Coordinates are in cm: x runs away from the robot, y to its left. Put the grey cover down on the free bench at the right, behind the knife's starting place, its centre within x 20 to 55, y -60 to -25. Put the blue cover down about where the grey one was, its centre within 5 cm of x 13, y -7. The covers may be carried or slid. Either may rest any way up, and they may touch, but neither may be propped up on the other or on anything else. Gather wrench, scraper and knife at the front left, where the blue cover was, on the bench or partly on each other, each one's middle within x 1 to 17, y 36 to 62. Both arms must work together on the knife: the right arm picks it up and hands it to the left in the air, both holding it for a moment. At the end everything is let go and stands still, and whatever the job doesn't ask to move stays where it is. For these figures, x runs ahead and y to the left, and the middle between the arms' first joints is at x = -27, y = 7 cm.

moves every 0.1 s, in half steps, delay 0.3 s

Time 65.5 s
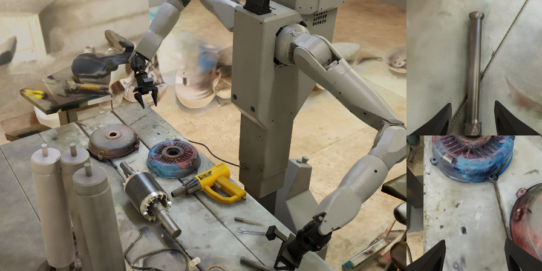C534 R444785734529571435409500459059e487679831 L567806518455587522542499591044e666733582

L499494494
hold
hold
L498496499
hold
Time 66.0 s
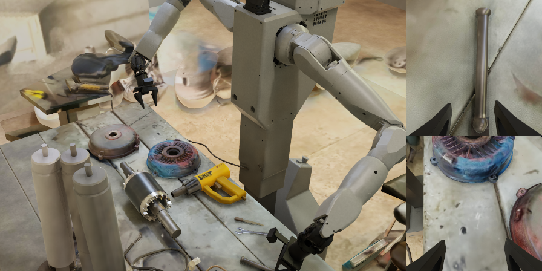C534 R444785734529571435409500459059e487679831 L568805515455587522543499590044e664733581

L498496499
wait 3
L492508509500502500500
L487518515
L477530523500504500500
L474536528
L474534524
L482530517499502502500
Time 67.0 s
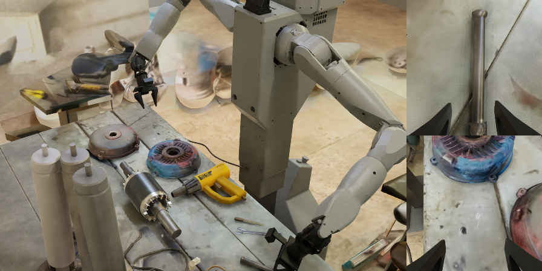C534 R444785734529571435409500459059e487679831 L566807518456587523544498590044e663734581

L487526508
L489522502
L492522502
L493524503
L496516502500500500460
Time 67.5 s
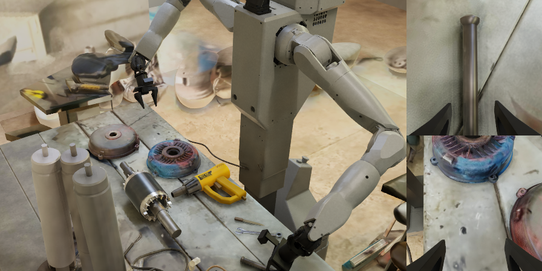C534 R444785734529571435409500459059e487679831 L562814522456587524546499589044e661738582

L499508502500500500460
L498502499500500500471
L501502503501500498482
L502502501500500500482
L502502501500500500482
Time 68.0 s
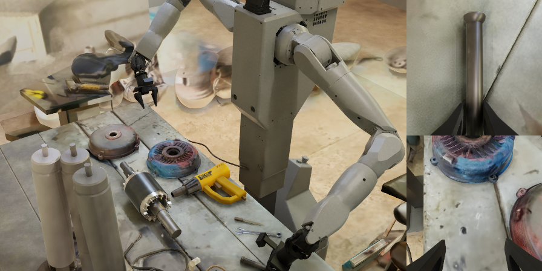C534 R444785734529571435409500459059e487679831 L561817522456587523546500589020e660739582

L502490501
L501474498
L504456498
L502442497
L498444492
L497454493
L497476498
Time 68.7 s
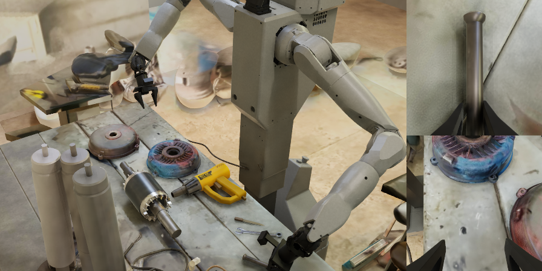C534 R444785734529571435409500459059e487679831 L563813523457587524546498589020e661738582

L496488502
L497496501
L497492498
L495490497
L495490497
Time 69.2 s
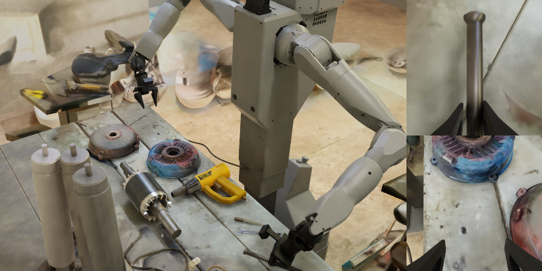C534 R444785734529571435409500459059e487679831 L563808522457587524546499589020e663735581

L495492497
L497494498
L497496498
L498496499
hold
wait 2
